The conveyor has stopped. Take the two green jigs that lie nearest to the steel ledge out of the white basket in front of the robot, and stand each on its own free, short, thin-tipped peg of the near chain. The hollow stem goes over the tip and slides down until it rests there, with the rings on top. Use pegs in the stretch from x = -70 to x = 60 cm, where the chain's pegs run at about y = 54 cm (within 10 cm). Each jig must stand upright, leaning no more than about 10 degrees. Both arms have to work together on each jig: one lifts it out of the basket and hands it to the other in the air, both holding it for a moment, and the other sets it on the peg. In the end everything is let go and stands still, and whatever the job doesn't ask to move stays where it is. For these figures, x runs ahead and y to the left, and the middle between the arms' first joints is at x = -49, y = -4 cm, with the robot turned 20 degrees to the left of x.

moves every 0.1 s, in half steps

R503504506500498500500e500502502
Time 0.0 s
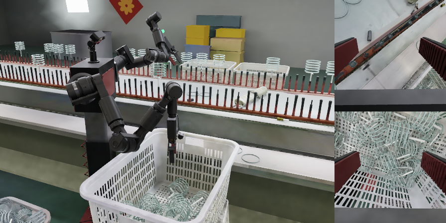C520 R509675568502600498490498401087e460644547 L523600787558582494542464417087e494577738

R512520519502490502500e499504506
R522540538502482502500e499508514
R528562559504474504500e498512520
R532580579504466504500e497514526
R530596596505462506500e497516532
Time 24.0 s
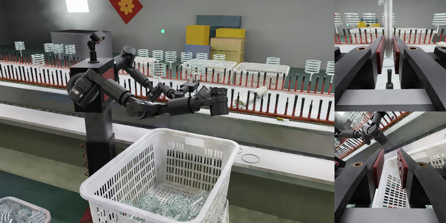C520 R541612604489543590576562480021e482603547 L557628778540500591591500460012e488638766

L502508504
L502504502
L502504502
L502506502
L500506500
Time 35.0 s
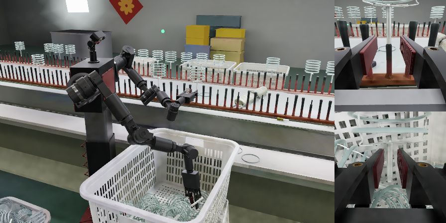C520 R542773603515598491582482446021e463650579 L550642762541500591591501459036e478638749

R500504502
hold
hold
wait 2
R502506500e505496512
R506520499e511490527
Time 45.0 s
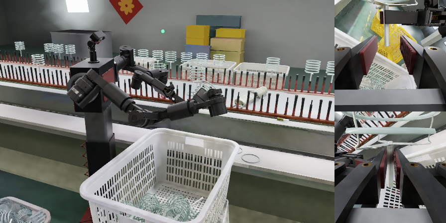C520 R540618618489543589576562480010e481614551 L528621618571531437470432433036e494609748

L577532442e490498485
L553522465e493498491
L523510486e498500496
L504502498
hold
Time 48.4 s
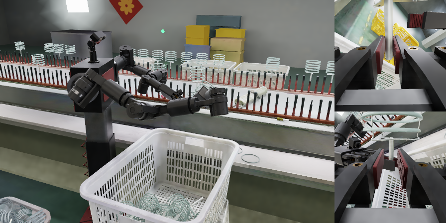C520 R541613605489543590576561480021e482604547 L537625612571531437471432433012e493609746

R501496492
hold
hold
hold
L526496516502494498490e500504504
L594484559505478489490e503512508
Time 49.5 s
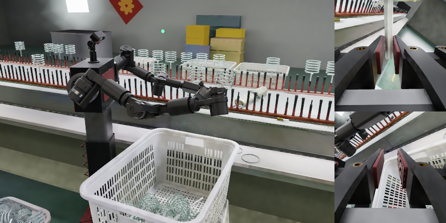C520 R541613604489543590576562480021e482603546 L586618662597520489500453412012e493616750

L616512732525440491490e500528520
L572518738530440497490e498530522
L552518822550420497490e497538526
L527520732532442501490e498528522
L492518698530448503490e496526519
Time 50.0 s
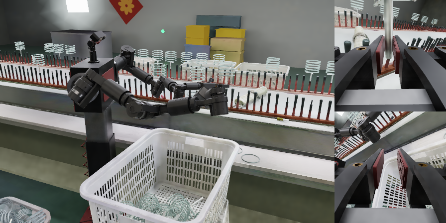C520 R541612604489543590576562480021e482603546 L602622727587510549550481416012e493624756

L466512726541438506490e494530521
L453518716537440508490e496530522
L462510622523464506490e497518514
L484504546508486503490e499508506
L497500508
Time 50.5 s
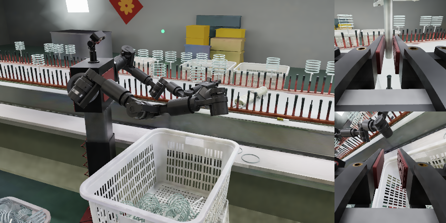C520 R541612604489543590576562480021e482603546 L594624761565500576576500435012e492628759

hold
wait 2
L502508504
L505514506
L507514505
L505514506
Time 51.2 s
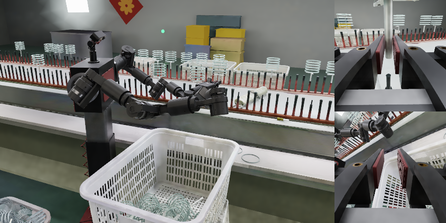C520 R541613604489543590576562480021e482603546 L595626762565500576576500435012e492629759

L505512506
L505512506
L505510506
L502506504
L500506502
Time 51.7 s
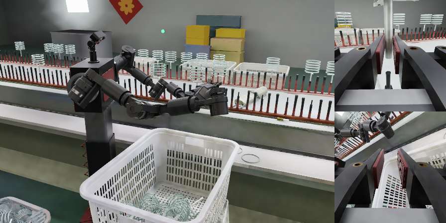C520 R541613604489543590576562480021e482603546 L596628763565500576576500435012e492629759

L500508502
L502508502
L502508500
L500506500
L500506500e505494506
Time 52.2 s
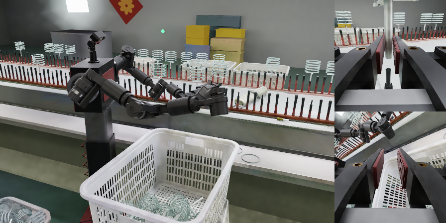C520 R541613604489543590576562480021e482603546 L596630763565500576576500435012e491630759

L500506502e507494505
L502502502
L502502502
L500506502
L500506500
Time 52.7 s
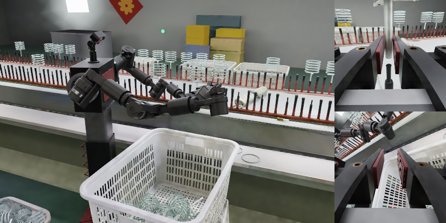C520 R541613604489543590576562480021e482603546 L596632764565500576576500435012e492629760

L500506500
L502504502
L502504502
L500504500
L500504500
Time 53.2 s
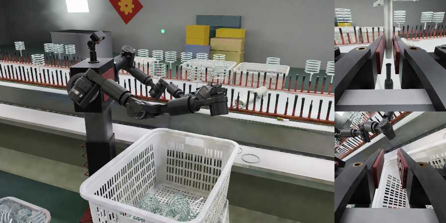C520 R541613604489543590576562480021e482603546 L597632764565500576576500435012e491629759

hold
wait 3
L498502498
L495502494
L493502493
L493502495
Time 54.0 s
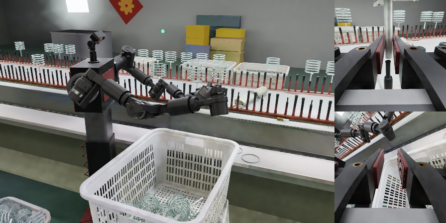C520 R541613604489543590576562480021e482603546 L596633763565500576576500435012e491630759

L496502496
L500504498
L500504500
hold
L500504498
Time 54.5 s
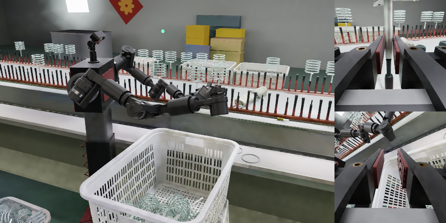C520 R541613604489543590576562480021e482603546 L595634763565500576576500435012e491630758

L498504498
hold
L500502498
L498504496
L498504496
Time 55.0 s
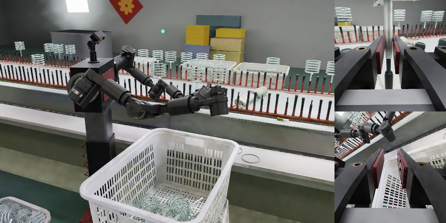C520 R541613604489543590576562480021e482603546 L595635762565500576576500435012e490630758

L500504500e506492503
L500504500e507492505
L500502500
hold
hold
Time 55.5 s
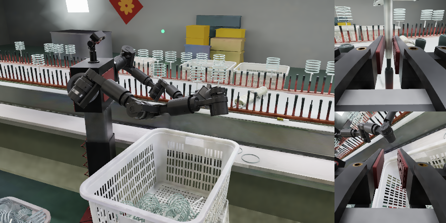C520 R541613604489543590576562480021e482603546 L595636762565500576576501435012e491629758

L500502500
L500504500
L500504500
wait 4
L500512500e496504496
L500530500e489508489
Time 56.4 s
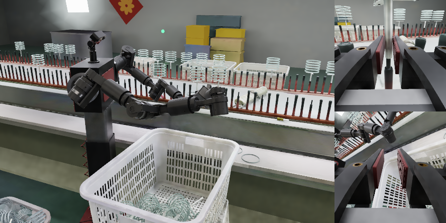C520 R541613604489543590576562480021e482603546 L595638762565500576576500435012e490630758

L500534500e487510487
L500520500e493506493
L500506500
hold
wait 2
L500500500500500500524
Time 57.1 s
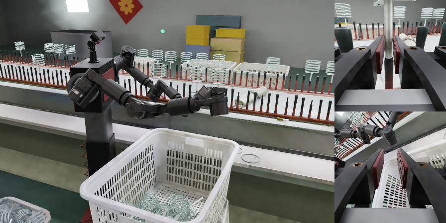C520 R541613604489543590576562480021e482603546 L595641762565500576576500435013e489631756

L500500500500500500524
L500500500500500500522
L500500500500500500506
hold
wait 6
L477502470e488500479
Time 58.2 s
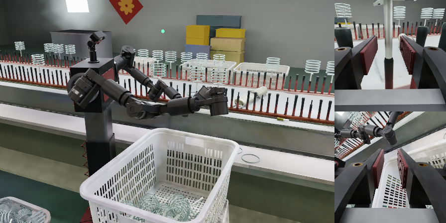C520 R541613604489543590576562480021e482603546 L594642762565500576576501435035e488631755

L434502420e464498441
L420500405e457496432
L454498442e474498462
L488500485
hold
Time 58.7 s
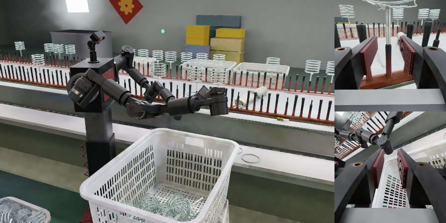C520 R541613604489543590576562480021e482603546 L583642748565500576576501435035e482630746

hold
hold
hold
hold
hold
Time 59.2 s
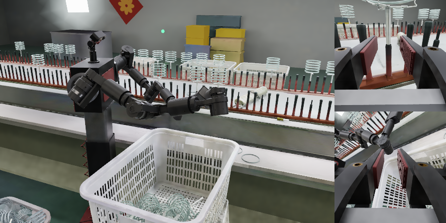C520 R541613604489543590576562480021e482603546 L583642748565500576576501435035e482630746

hold
hold
hold
hold
hold
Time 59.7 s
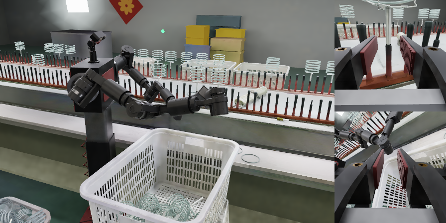C520 R541613604489543590576562480021e482603546 L583642748565500576576501435035e482630746

hold
hold
hold
hold
hold
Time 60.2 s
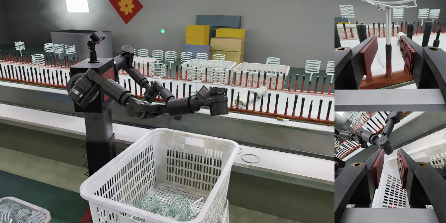C520 R541613604489543590576562480021e482603546 L583642748565500576576501435035e482630746

done
